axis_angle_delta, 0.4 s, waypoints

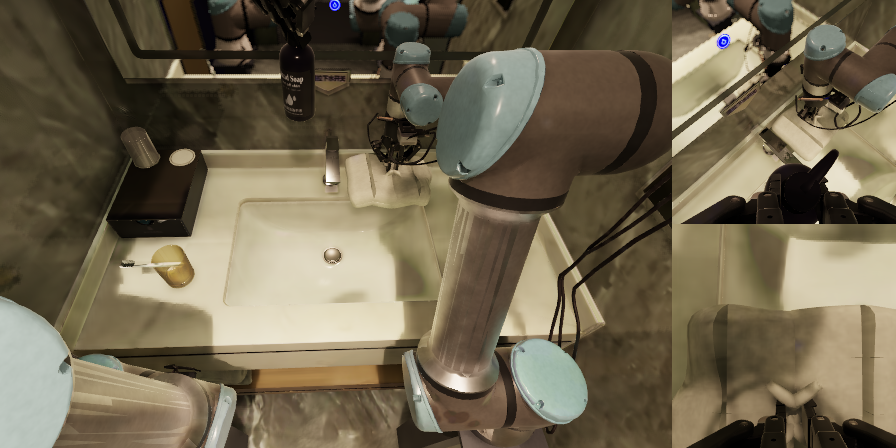R 582 -205 87, -8 0 -100, -3 100 0, 17. L 464 32 498, 31 -30 -90, -71 -71 0, 28. Camera -111 -1 763, 60 -5 -80, -4 -100 3

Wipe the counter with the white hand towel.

right position: 0.0 -3.3 -0.1; rotation: 0.10 0.99 0.01 0.5; gripper: 0.0
left position: 0.0 0.0 0.0; rotation: 0.88 0.47 -0.07 0.1; gripper: 0.0
